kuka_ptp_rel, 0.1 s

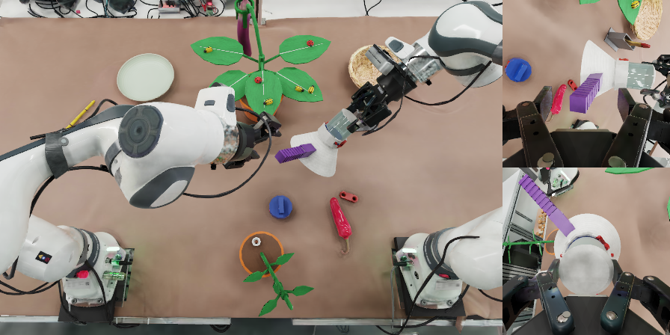R joints 33 -21 -14 -141 46 105 -77, 306 -225 339, -37 65 -66, 87 0 -49, 65. L joints -25 -29 -43 -136 -22 149 -92, 207 -11 420, 34 -49 -81, 50 -64 59, 66. Camera -84 17 1053, 35 1 -94, 0 -100 -1

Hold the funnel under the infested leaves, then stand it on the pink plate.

R: PTP_REL {A1 -0.03, A2 0.23, A3 -0.29, A4 0.19, A5 0.01, A6 -0.50, A7 -0.42}
R: GRIP(24.8)
L: PTP_REL {A1 0.42, A2 0.54, A3 -0.63, A4 0.54, A5 0.63, A6 0.30, A7 0.03}
L: GRIP(65.6)
